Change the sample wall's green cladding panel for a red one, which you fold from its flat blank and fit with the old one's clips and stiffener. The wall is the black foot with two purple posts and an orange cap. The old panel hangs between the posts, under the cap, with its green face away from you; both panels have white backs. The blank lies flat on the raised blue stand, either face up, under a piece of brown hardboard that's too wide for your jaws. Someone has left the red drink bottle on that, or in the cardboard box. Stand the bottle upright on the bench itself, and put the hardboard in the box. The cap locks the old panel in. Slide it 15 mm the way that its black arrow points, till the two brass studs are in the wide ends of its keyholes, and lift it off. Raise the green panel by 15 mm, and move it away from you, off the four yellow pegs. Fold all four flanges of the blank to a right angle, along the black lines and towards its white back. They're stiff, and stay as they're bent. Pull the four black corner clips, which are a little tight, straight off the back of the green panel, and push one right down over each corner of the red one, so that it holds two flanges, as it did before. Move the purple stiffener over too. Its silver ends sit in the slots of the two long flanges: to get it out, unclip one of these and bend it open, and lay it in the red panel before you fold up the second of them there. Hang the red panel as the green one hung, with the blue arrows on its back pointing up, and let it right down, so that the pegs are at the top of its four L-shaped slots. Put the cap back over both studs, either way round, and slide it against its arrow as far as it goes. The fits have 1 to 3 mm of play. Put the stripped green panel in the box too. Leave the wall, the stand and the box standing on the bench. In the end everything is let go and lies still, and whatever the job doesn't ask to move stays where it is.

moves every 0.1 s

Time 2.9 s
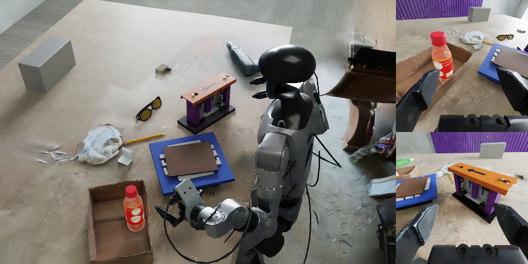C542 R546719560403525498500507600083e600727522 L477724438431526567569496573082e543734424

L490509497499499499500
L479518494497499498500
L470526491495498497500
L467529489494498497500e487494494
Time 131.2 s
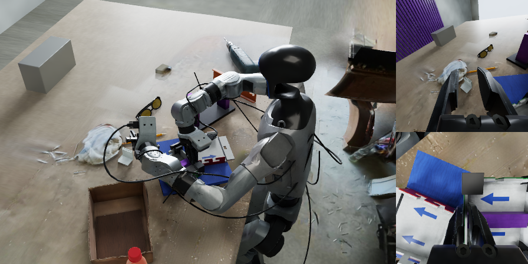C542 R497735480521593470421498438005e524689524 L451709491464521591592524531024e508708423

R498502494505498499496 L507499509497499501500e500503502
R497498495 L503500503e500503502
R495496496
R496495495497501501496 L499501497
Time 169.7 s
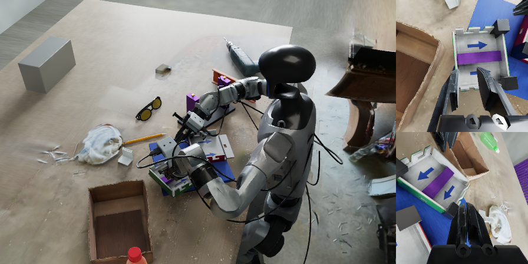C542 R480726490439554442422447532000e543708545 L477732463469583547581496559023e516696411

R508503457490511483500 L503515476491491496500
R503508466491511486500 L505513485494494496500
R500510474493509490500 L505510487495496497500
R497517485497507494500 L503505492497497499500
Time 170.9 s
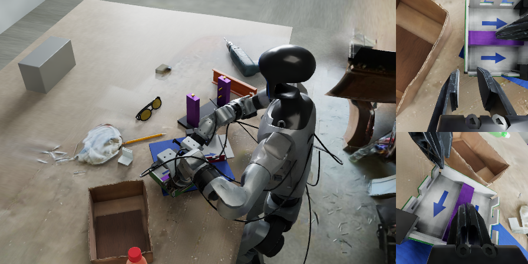C542 R479737475440557444421464549000e538716531 L479738456469588537576499565023e519692408

R506512501503499497500 L499497500
R506511501502499496500 L499497500
R506511500502499496500 L499497500
R506511500502499496500e503505497 L499497500
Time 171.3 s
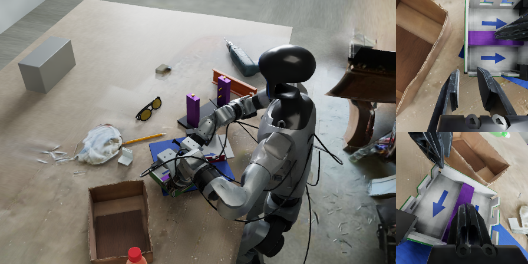C542 R479738475440557444420464548000e538716531 L479738456469588537576499565023e519692408

R506511500502500497500 L499497500
R505510502502500497500 L499497499
R506510502502500497500 L499497499
R507510501502500496500 L499497499
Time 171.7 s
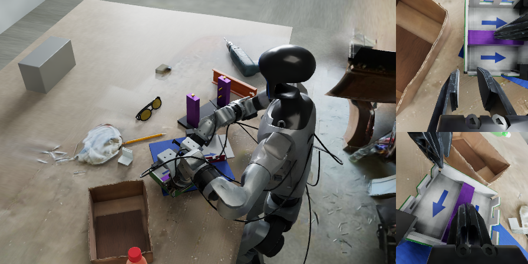C542 R479738475440557444420464548000e538717530 L480738456470588537576499565023e519692408

R506510501501500497500 L498496500
R506510501501500497500 L498496499
R506509500501499497500 L498496499
R506509500501499497500 L499497499
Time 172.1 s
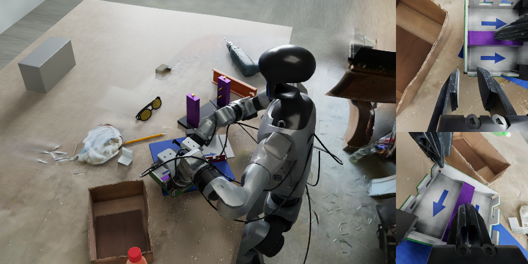C542 R479738475440557444420464548000e538717530 L479738456470588537576499565023e519692408

R506510500501499497500 L498497499
R506509500501499497500 L498497499
R506509500501500497500 L498497499
R506509500501500497500 L498496499
R506510501502500497500 L498496499
R506510501502499497500 L499497499
R506510500501499497500 L499497499
R506509500501499497500 L499497499
R506509500501500497500 L499497500
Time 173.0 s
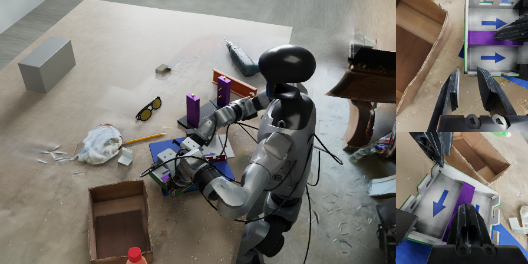C542 R479738475440557444420464548000e538717530 L479738456470588537576499565023e519692408

R506509500502500497500 L499497500
R506509500502500497500 L499497500
R506510501501499497500 L499497500
R506509501501499497500 L499497499
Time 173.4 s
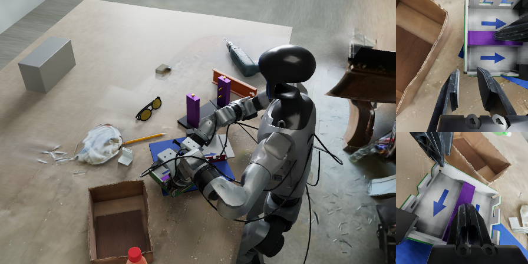C542 R479738475440558444420464548000e538717530 L479738456470588537576499565023e518692408

R506509500501499497500 L494502502500500501500
R506509500501500497500 L489507505500501502500
R505509500501500497500 L488512506499500502493
R506509500501500497500 L490514502498499501493
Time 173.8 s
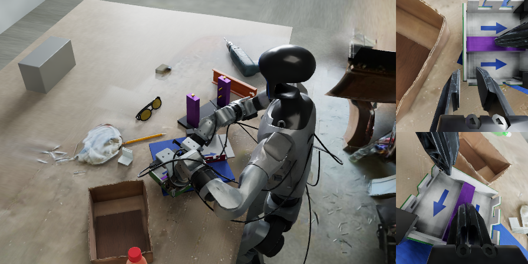C542 R479738475440558444420464548000e538717530 L478741459470587539577499564019e516695410

R506509501502499497500 L493513502
R506509501502499497500 L492511501
R506509500501499497500 L494505501
R505509500501500497500 L496502499
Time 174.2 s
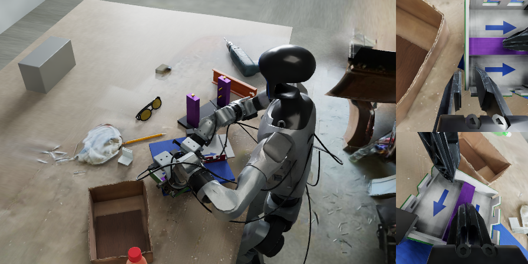C542 R479738475440558444420464548000e538717530 L476745460469587538577499564017e515698411

R505509500501500497500 L497499498
R505509500501500497500 L498499498
R506509501502500497500 L498499498499499501484
R506509501502500497500 L498499498499499501484
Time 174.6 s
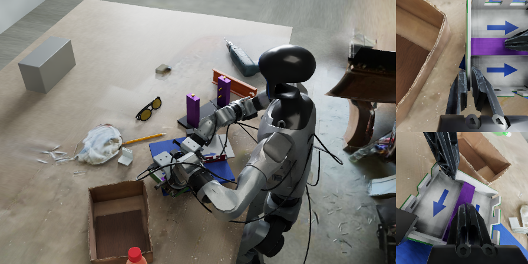C542 R479738475440558444420464548000e538717530 L475745460468587537576500565005e515698411

R505509501502500497500 L499499499500500500495
R505509501501499497500
R505509501501499497500
R505508500
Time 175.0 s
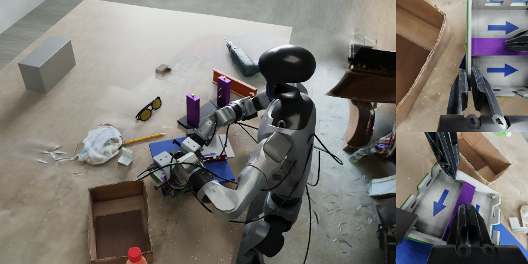C542 R479738475440558444420464548000e538717530 L475745460468587537576500565005e515698411

R505508500501500497500
R505508500501500497500
R505508501501500497500
R505509501502500497500
R505509501502500497500
R505509501502500497500
R505508501
R505508501
R505508501 L499499499506500493496
R505508501 L498499499512500486496
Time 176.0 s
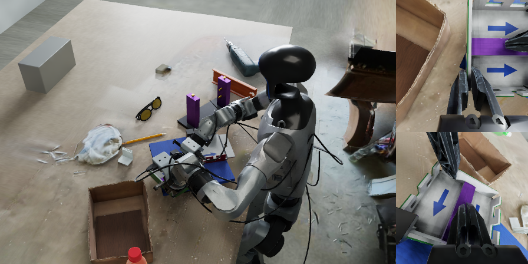C542 R479738474440558444420464548000e538717530 L475745459473587540576494564005e515698412

R504508501 L498499499517500481496
R504508501 L498499500518500480496
R504508501 L498500499518500480496
R504508501 L497500499518500479496
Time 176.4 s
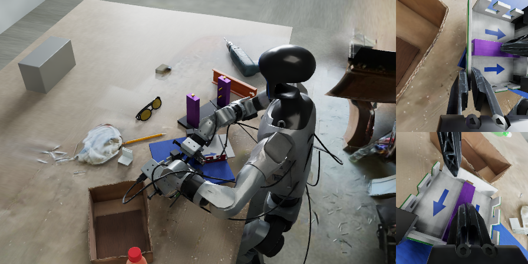C542 R479738474440558444420464548000e538717530 L476744459494582558570462561005e513698413

R504508501 L497501499518500480496
R504508501 L497502499518500481496
R504508501 L497502499515500485496
R504508501 L497501500512500488496
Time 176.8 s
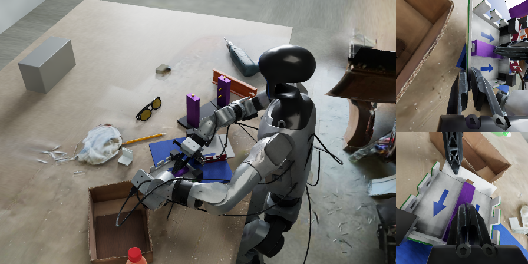C542 R479738474440558444420464548000e538717530 L475745459510568573557436551005e510699417

R504508501 L497500500507500494496
R504508501 L498499500503500498496
R505508501 L498499500
R505508501 L498499501
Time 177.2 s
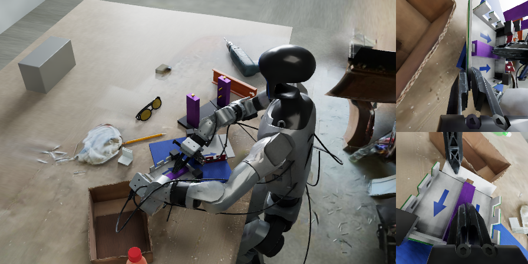C542 R479738474440558445420464548000e538717530 L475745459513564576554431549005e508700419

R505507500 L498499501
R505507500 L498499501
R505507500 L498499501
R505508500 L498499501
R504508500 L498499501
R504508501 L498499501
R504508501 L498499501
R505508501
R505508501
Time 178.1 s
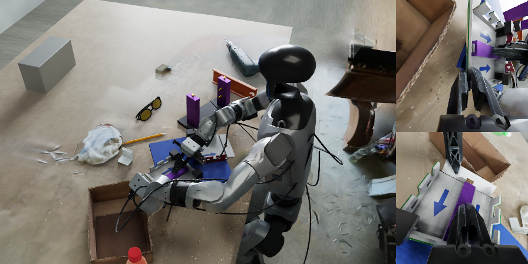C542 R479738474440558445420464548000e538717530 L475745459513564576554432549005e508699419

R505508500
R505508500
R505507500
R504496500500499498500 L499499500500501501514
R503484499499499500500 L499499500500500501514
R501475501500504497514 L500492491500501500511
R498467502501508495508 L501487482
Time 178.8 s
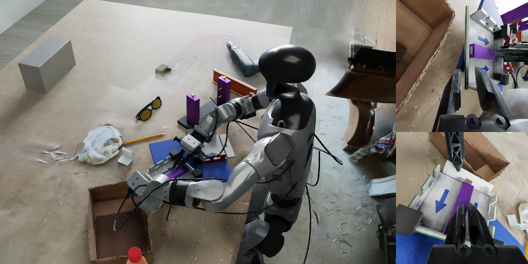C542 R480734475441561447420466550006e536714529 L473742458511564576556433548018e508698419

R498473508505515488515 L501487479497502500500
R501481512508519483509 L502490480495502501500
R500487514509521482506 L502495487494504503500
R499490515508520484500 L502497494493506504500
